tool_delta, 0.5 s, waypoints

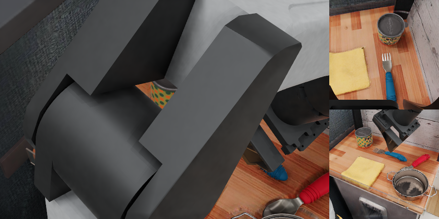R 123 520 364, -39 82 43, 71 -3 70, 62. Camera 597, 0 78 62, 100 0 0

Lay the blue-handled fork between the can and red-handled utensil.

R508508486495499496501
